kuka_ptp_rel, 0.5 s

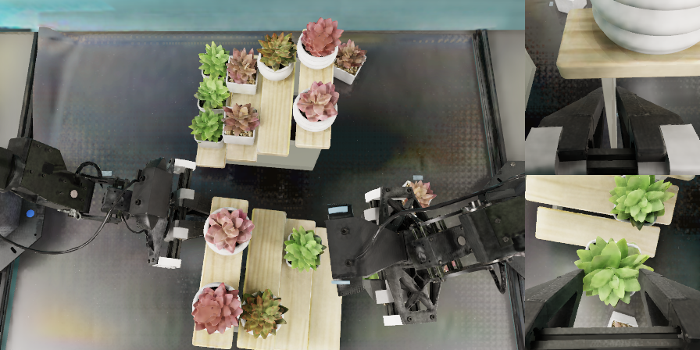R joints 18 -11 23 -4 59 15, -94 -123 207, -3 31 -95, 100 9 -1, 43. L joints -4 1 59 3 -38 -1, -30 64 122, -8 -92 -39, -100 9 0, 7. Camera -166 21 811, 29 -2 -96, 1 -100 2

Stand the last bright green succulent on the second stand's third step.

R: PTP_REL {A1 5.21, A2 9.40, A3 -9.26, A4 -3.63, A5 0.80, A6 9.83}
R: GRIP(0.0)
L: GRIP(0.0)
